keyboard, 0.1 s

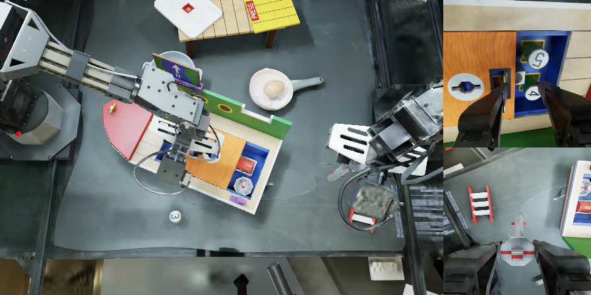R 251 607 159, 0 100 -1, -94 1 33, 38. L -76 751 246, -15 99 5, -94 -16 30, 33. Camera 825, 1 95 30, 100 -1 0

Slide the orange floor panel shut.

R> x11 L> d3 r1 s1 x1
